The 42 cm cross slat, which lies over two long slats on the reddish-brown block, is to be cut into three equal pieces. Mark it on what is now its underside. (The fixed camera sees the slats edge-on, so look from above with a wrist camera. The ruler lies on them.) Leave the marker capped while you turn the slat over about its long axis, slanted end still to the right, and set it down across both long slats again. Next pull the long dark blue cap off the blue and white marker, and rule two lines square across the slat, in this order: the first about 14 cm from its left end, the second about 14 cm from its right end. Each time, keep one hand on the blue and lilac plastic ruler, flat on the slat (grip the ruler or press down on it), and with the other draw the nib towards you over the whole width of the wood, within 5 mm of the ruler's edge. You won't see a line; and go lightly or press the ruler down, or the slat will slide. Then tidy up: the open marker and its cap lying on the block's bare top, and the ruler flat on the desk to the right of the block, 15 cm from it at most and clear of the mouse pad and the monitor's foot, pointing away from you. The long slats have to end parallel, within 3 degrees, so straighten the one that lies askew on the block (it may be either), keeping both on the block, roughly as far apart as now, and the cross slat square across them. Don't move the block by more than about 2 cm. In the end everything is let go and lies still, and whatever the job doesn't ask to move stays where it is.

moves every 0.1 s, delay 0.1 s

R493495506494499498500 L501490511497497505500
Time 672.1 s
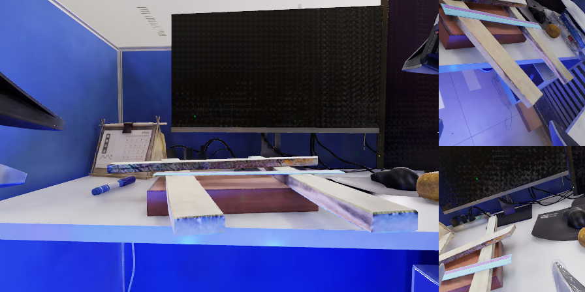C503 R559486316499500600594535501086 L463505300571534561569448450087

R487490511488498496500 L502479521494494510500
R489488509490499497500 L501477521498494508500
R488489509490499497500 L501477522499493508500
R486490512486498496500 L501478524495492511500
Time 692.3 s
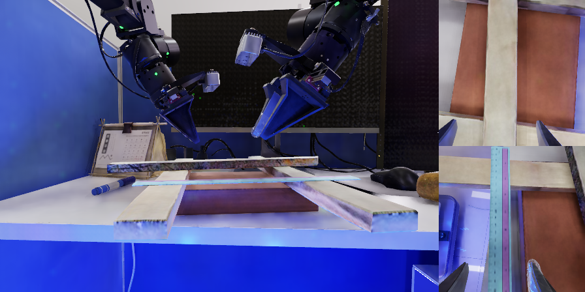C503 R516499336438578509497487599051 L488504370552585508518498402065

R521482503520500511505
R520482503519499511506
R520482503520499510500
R520482503520499510506
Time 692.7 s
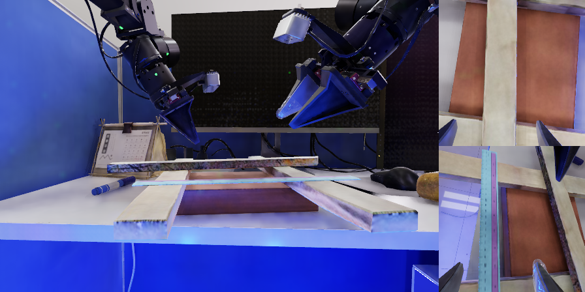C503 R525493336429566526501464593058 L488504370552585507518498402065

R520482502520499510500
R520482502519499510506
R518483502518499509500
R512487501514499507500
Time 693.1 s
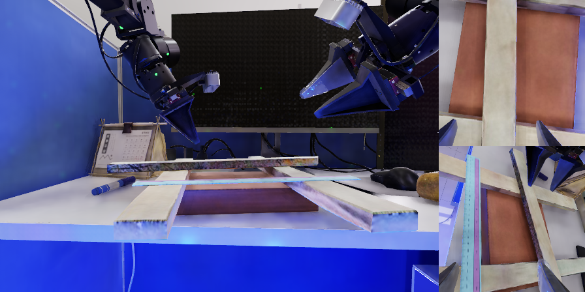C503 R533488336423550540507445583065 L488504370552585507518498402065

R510489501511499506500
R509490501510499505500
R509491501509500505500
R507492500508500504500
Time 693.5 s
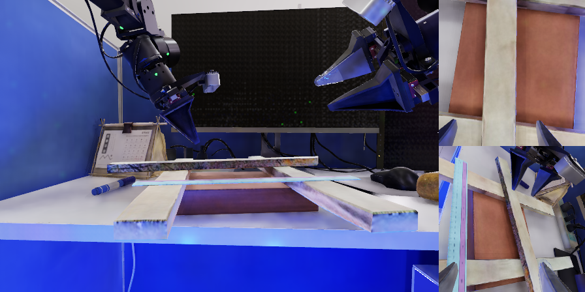C503 R537485336420540545511436576065 L488504370552585507518498402065

R506493500507500503500
R506493501506499503505
R506493501506499503505
R507494500507500503500
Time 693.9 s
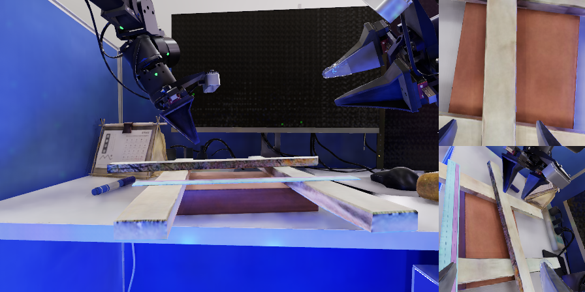C503 R539483336419534548513431571069 L488504370552585507518498402065

R504496500505500502500
R502496500503500501500
R500498500
hold
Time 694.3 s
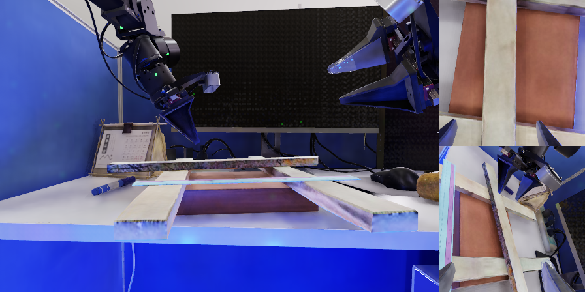C503 R540483336419531549514429569070 L488504370552585507518498402065

hold
hold
L507512503500501500500
L514524505
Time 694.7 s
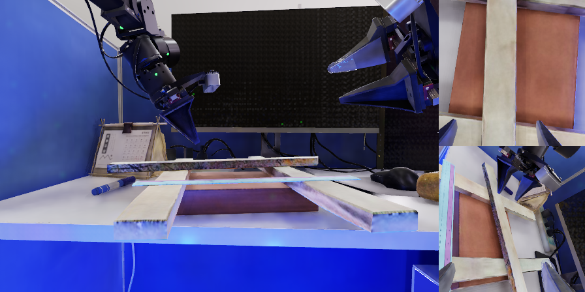C503 R540482336419531549515429568070 L488505370552585508518498402065

L517531506500502500500
L516531505
L511523505
L508517504
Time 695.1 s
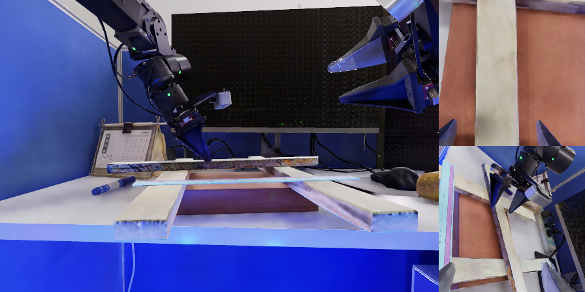C503 R540482336419530549515429568070 L494515371553585506515498401065

L503510503
L500507502
L499505502500499502460
L499505502500499502460
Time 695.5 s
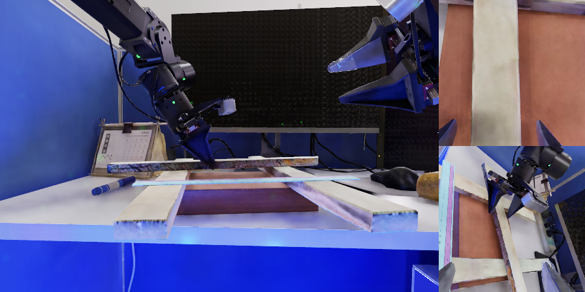C503 R540482336418530549515429568070 L496516372553584506515498401051

L498504502499499501460
L498504502499499501463
L498504501500499501463
L498504501500499501463
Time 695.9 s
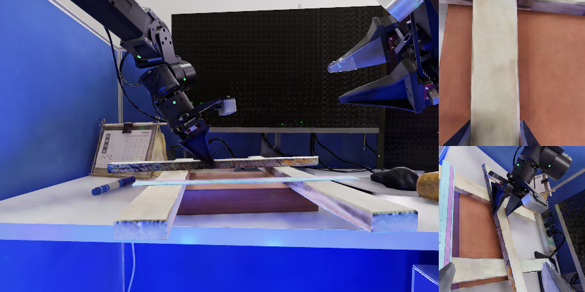C503 R540482336418530549515429568070 L496516372553584506515498401038

R495500501505496501500 L498504502
R489500501510492502500 L498503501
R485500502515489502500 L498503501
R483499502518488501500 L498503501
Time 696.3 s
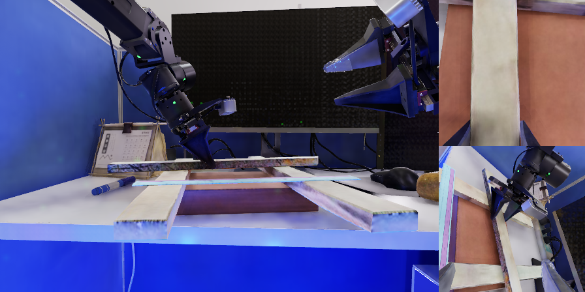C503 R537483336414524545512423563070 L496516372553584506515498401038

R485498502517489501500 L499488497499499501490
R486498502516490501500 L499474493497498500490
R489499501513492501500 L499468491497498500490
R487500501514491501500 L502470486492497495490
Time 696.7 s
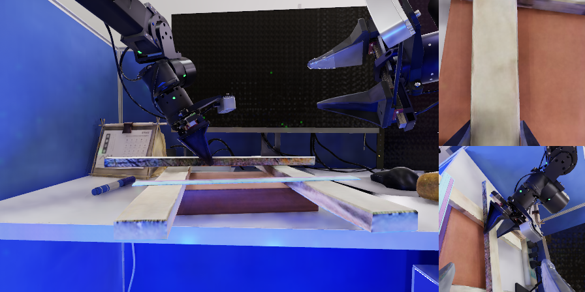C503 R532483337409515538506413549070 L494513371550586505518495402038

R485500502516490501500 L504473481487494492490
R483500502518489501500 L505474478483493489490
R484499502518488501500 L505474478482492488490
R484499502518488501500 L506473479483492488490
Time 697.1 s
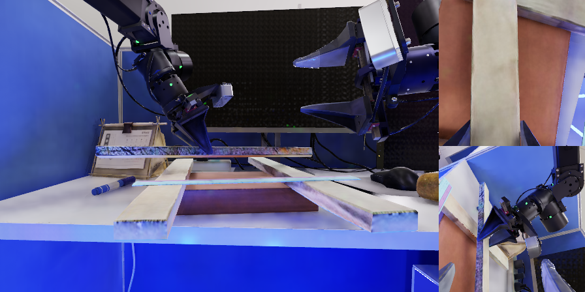C503 R527484337404507526502405532070 L494509365555583495528476407038

R484498502519489502500 L506472478483492488490
R483498502519489502500 L506473477482492488490
R484498502518489502500 L506474477481491488490
R487498502514492501500 L506474477482491487490
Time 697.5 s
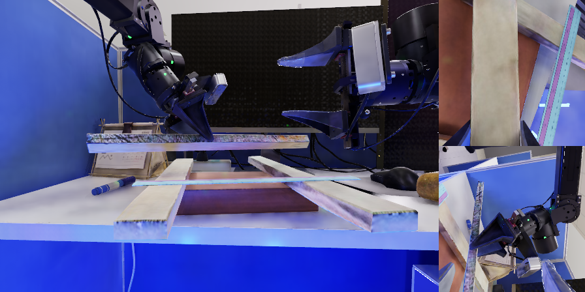C503 R521484338401501512501401512070 L494504358563576485536454419038

R491499502511494501500 L506474477482492487490
R495499503507497501500 L507472479483492486490
R498499503504500500500 L507473479483492485490
R499499502 L507473479484491484490
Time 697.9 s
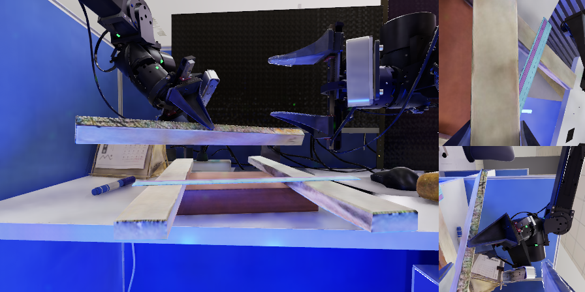C503 R519484338400499506501400502070 L494501351572565478540434437038

R499499502 L507472480485491483490
R499499503 L507472481486491482490
R499499503 L507472481486492481490
R499500502 L507473481487492480490
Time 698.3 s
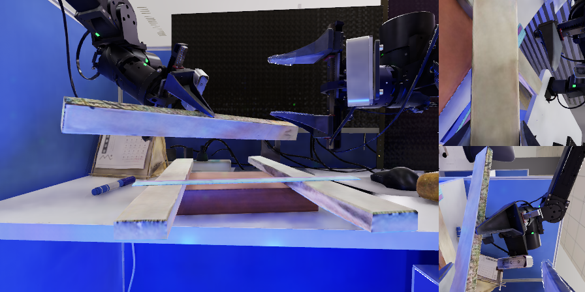C503 R519484338400499506501400502070 L495497344584550478538418457038

L507473482487492480490
L507472483488492479490
L506472483488492479490
L505473486491494482490
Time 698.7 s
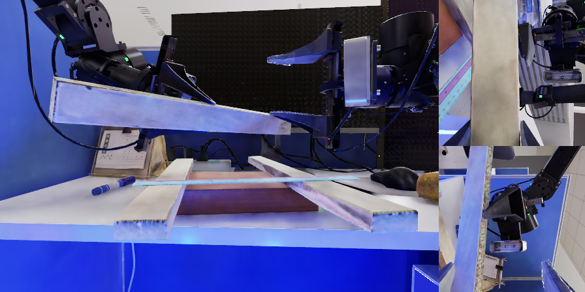C503 R518484338400499507501400502070 L496494337594531484527406478038

L504474489494497485490
L504476489496499487490
L503479487496499488490
L503480487496499489490
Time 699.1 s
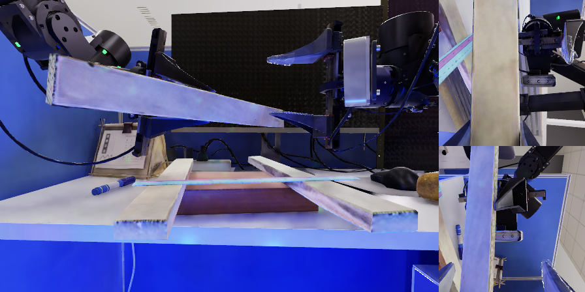C503 R518484338400499507501400502070 L496491334598518490517402490038

L502479488497499489490
L502482492499501492490
L502483492500501493490
L501485490499501493490
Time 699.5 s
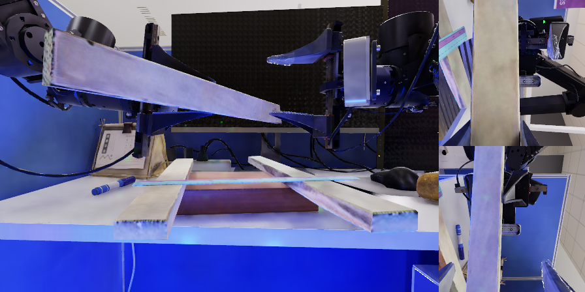C503 R518484338400499507501400502070 L496489332599509493509400497038

L501486490500501493490
L501485492501500493490
L502487492500499493490
L502489493500499495490
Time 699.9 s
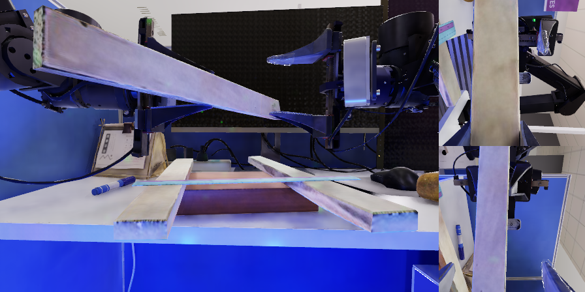C503 R518484338400499507501400502070 L497487328600502495503400503038

L501491497501500497490
L501492499503500498490
L501492499504501498490
L501493498504501498490
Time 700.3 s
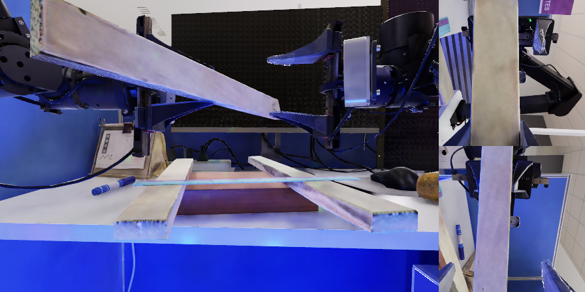C503 R518484338400499507501400502070 L497486328600501496501400505038

L501494498504501499490
L500495498503501499490
L500496499
L500497499
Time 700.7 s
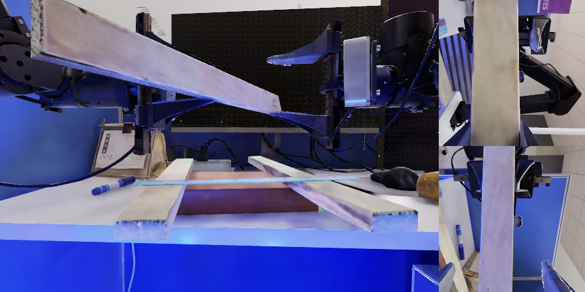C503 R518484338400499507501400502070 L497485328600500496500400503038

L500497499
L500498499
hold
hold
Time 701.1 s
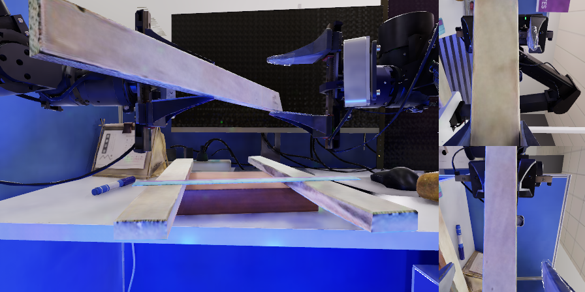C503 R518484338400499507501400502070 L497485328600500495500400502038

hold
R485500501
R470501502
R474501503
R475502504
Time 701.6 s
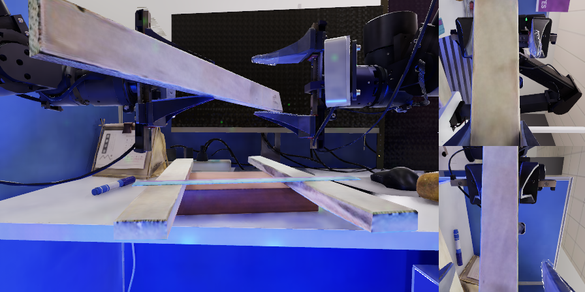C503 R510484338400499505501400502070 L497484328600500495500400502038

R471502504
R472502503
R481501504
R492499504
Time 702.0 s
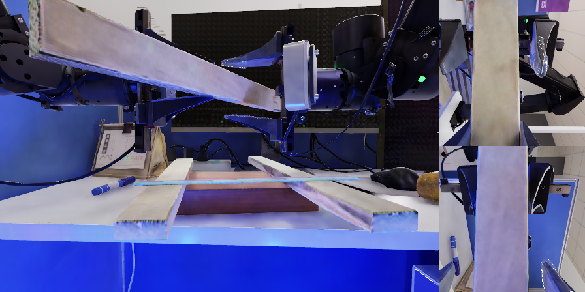C503 R501485338400500506500400502070 L497484328600500495500400501038

R497499503
R500500502499500501460
R500500501499500501460
R500500501499500500460
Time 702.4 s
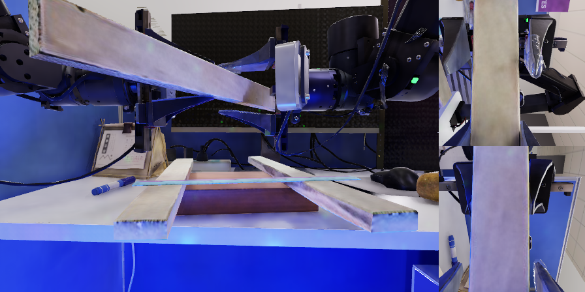C503 R501484339400499506501400501038 L497485328600500495500400502038

R500501501499500500463
R500502501499500500464
R500501501499500500464
R500501501499500500464
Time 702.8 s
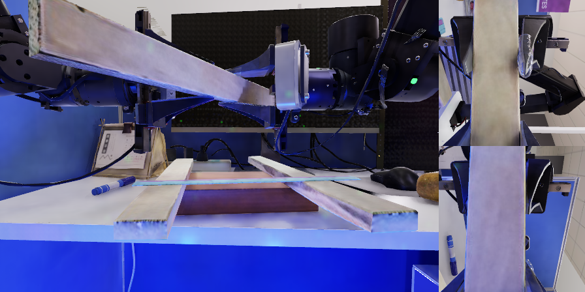C503 R501484339400499506501400501037 L497485328600500496500400502038

L500499500501500500532
L500499500501500500532
L500500500500500500527
R500497500 L500504500497500501508
R500497499 L500504500
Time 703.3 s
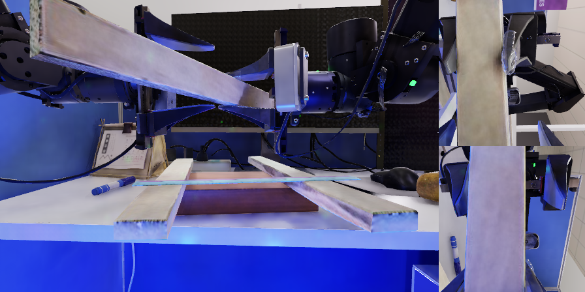C503 R500485339400499506501400504037 L497483327600499495499400499068

R500497499 L500504500
R500498500 L500503500
R500498500 L485500501499497500500
L472498502499494500500
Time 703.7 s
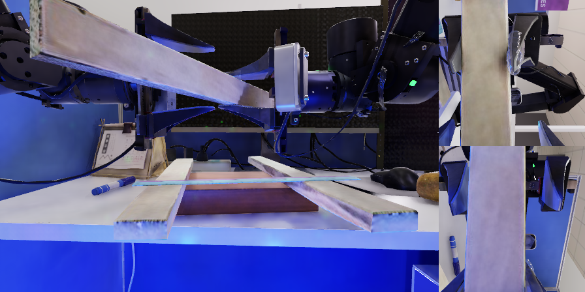C503 R500485339400499506501400503037 L496485327600500496500400502068

L468495503501492500500
L478494502502495500500
L484496501503497502500
L484497502504497504500
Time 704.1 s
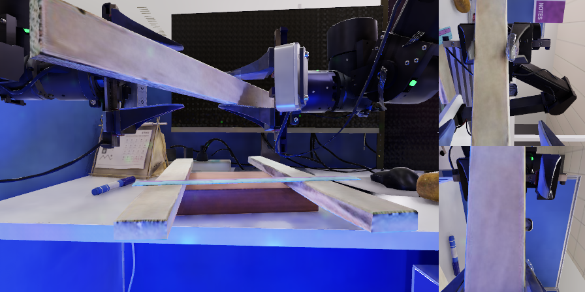C503 R500485339400499506501400503037 L486483328600500504500400501068

L489498502504498504500
L490500501504498504500
L490499501504498504500
L490497502504498503500
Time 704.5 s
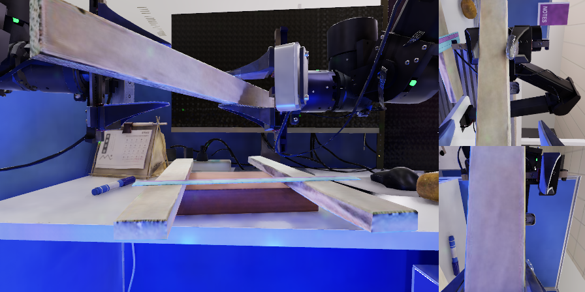C503 R500485339400499506501400503037 L482482329600505507505400497068

L492498502503499503500
R500502502497502497490 L494498501504500503500
R501504505495504495490 L495498501505500504500
R501506507493505493490 L496498501506500505500
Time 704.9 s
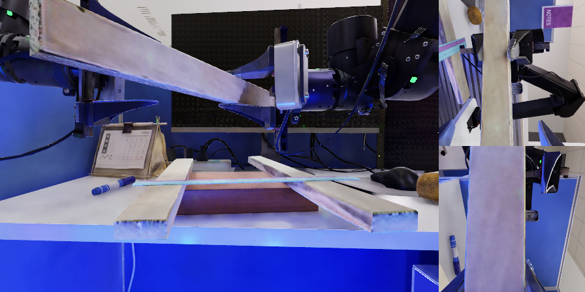C503 R501485340400502508499400505037 L479482330599509509509401493068

R500508506494504494490 L497498501505500504500
R500506503496502497490 L498500501503500503500
R500504500
L499499501
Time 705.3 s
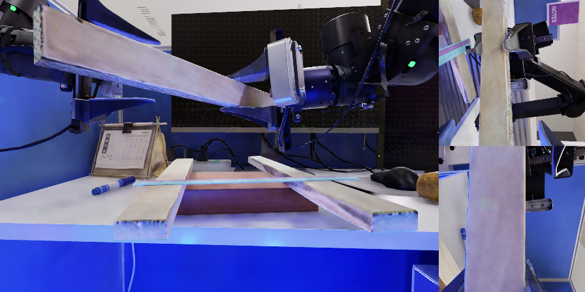C503 R501486342401507512495401510037 L479482330599512508513401490068

L499498502
R499502499 L499498502
hold
hold
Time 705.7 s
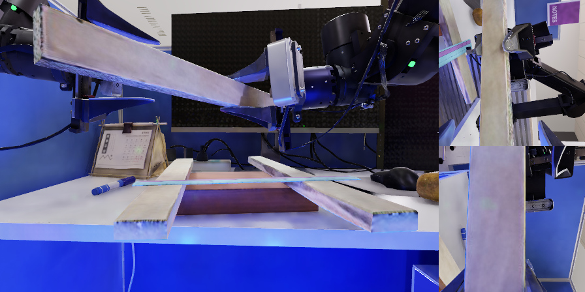C503 R501486341401507512495401510037 L479481330599512509513402489068

R501505505494504495490 L498499502503499503500
R501509510489507490490 L496498503505499506500
R502510513487510487490 L492497504510499511500
R502511512487510487490 L489498504512499515500
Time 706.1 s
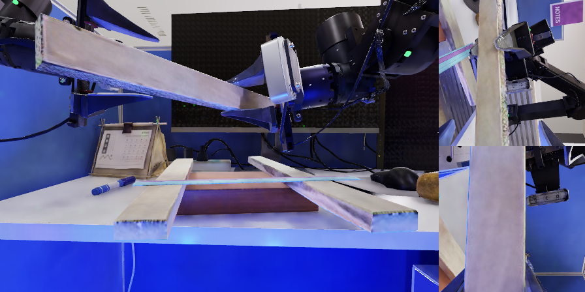C503 R501488344403518518486403521037 L477479332598518511520404482068

R502512512486510487490 L488499504514499517500
R502511512486509487490 L488500503514499517500
R502510511486509487490 L488500504514499517500
R502511511486509487490 L487499505514499517500
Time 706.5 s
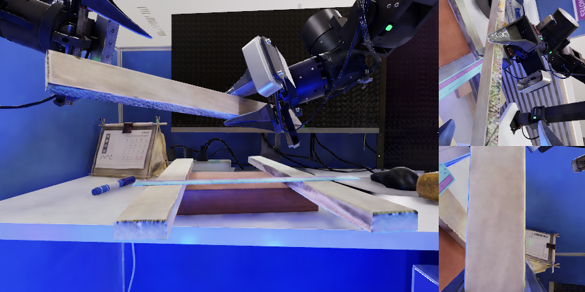C503 R502492349411536526475412540037 L473478334592535518540415466068

R502514511485509487490 L487498505514499518500
R503514511483510488490 L487498505515499518500
R503513510482510489490 L488497505515499517500
R502512509482510490490 L488497505514499517500
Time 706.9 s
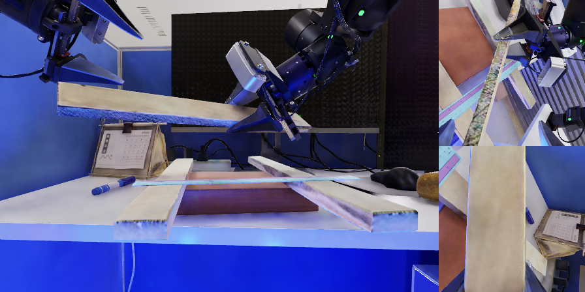C503 R502496355421555528468425558037 L468476336582550528557434452068

R502512509482510491490 L488497506514499517500
R502512508481510492490 L488497506514499517500
R501511508481510493490 L488496506514499518500
R501511508480510494490 L488495506515499518500
